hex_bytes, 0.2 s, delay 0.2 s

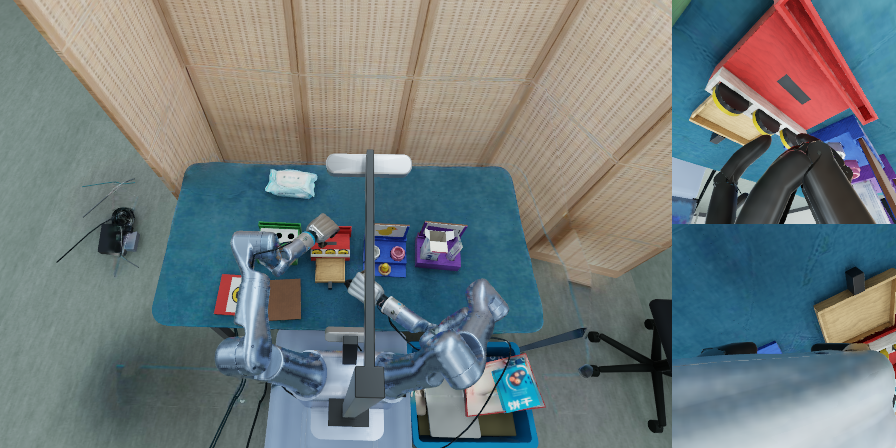R 87 1279 438, -10 92 37, -90 -25 36, 46, tips -10 93 121, -25 129 143, -25 80 84, -39 82 69, -57 80 62. L -23 1275 606, 36 90 -23, 64 -6 76, 23, tips 25 94 112, 55 113 139, 46 80 85, 53 84 62, 67 80 48. Camera 1366, 0 88 47, 100 0 0

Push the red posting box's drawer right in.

8578B486A81D7A27118FA80080080080080080080080080080080080080080080080A8228118728648DCC7F800800800800800800800800800800800800800800800
